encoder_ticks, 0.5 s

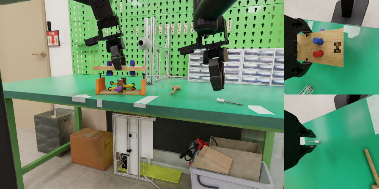R joints -56 -51 79 -82 15 44 74, 487 -398 62, -3 -16 -99, 98 -19 0, 31. L joints -86 17 -105 -77 -110 -58 20, 505 31 113, 7 -20 -98, 95 31 1, 96. Camera -280 -426 172, 90 40 -19, 41 -91 0
1408,1471,2952,1110,2215,2548,2891,31,1072,2240,852,1174,795,1384,2271,96

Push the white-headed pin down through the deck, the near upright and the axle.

1408,1471,2952,1110,2215,2548,2891,32,1092,2239,862,1183,779,1385,2273,54
